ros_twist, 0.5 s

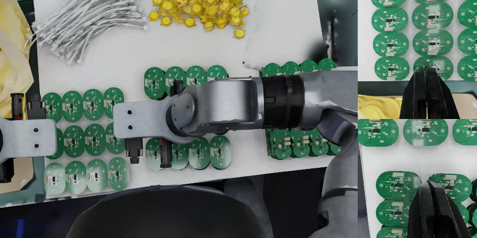R 185 31 39, -2 41 -91, 100 1 -2, 0. L 188 193 47, 13 -42 -90, -99 1 -14, 0. Camera 100 -2 726, 15 -1 -99, -6 -100 0

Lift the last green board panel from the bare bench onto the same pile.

right_twist: {linear: {x: -0.005, y: 0.024, z: 0.001}, angular: {x: 0.00, y: 0.00, z: 0.00}}
right_gripper: {position: 0.000}
left_twist: {linear: {x: -0.005, y: 0.023, z: 0.000}, angular: {x: 0.00, y: 0.00, z: 0.00}}
left_gripper: {position: 0.000}
